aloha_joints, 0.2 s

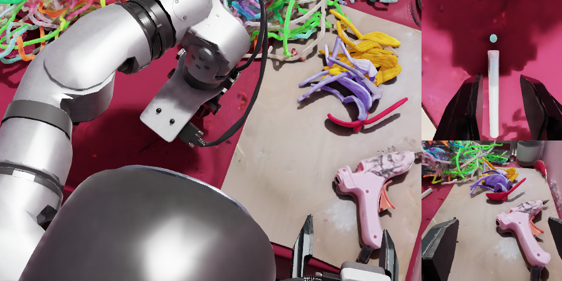R joints 52 -16 13 -44 7 -4 3, 163 -137 112, 94 17 -29, 18 -98 -2, 80. L joints -82 26 -84 50 30 -74 -65, 264 97 24, -16 17 -97, 30 95 12, 32. Camera 64 -12 775, 21 8 -97, 35 -94 0
[-1.437, 0.453, -1.458, 0.869, 0.519, -1.298, -1.135, 0.40, 0.908, -0.286, 0.235, -0.761, 0.128, -0.076, 0.045, 1.00]

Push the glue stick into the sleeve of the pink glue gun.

[-1.464, 0.449, -1.453, 0.884, 0.517, -1.298, -1.136, 0.40, 0.908, -0.286, 0.235, -0.761, 0.128, -0.076, 0.045, 1.00]
